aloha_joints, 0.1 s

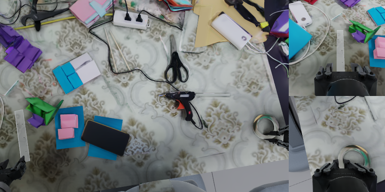R joints -83 -19 -26 102 36 26 -18, 163 -434 14, 16 47 -87, 94 -34 -1, 14. L joints 73 34 41 -135 -101 -21 -13, 226 433 94, 50 2 -87, 5 -100 0, 51. Camera 152 13 1149, 20 -3 -98, -16 -99 0
[1.280, 0.596, 0.713, -2.348, -1.769, -0.374, -0.234, 0.50, -1.455, -0.324, -0.462, 1.788, 0.623, 0.459, -0.311, 0.14]

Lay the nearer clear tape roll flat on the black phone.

[1.280, 0.596, 0.713, -2.348, -1.769, -0.374, -0.234, 0.51, -1.454, -0.358, -0.467, 1.812, 0.640, 0.468, -0.308, 0.00]
